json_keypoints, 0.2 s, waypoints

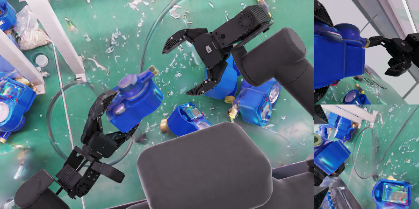R 345 -53 254, -11 73 -68, -95 -28 -15, 108. L 331 67 216, 69 -72 6, -45 -49 -75, 91. Camera 68 56 1176, 23 -6 -97, -24 -97 0
{"right": {"points": [357.7, -139.5, 335.5, 405.5, -34.7, 263.3, 284.0, -70.4, 244.5]}, "left": {"points": [248.4, 153.6, 209.0, 305.9, 39.7, 174.4, 356.0, 93.9, 257.3]}}

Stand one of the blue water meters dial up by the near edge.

{"right": {"points": [346.2, -136.8, 331.9, 399.3, -31.3, 264.4, 278.9, -65.5, 237.6]}, "left": {"points": [241.7, 155.8, 201.1, 305.0, 48.5, 189.5, 342.4, 89.1, 233.7]}}
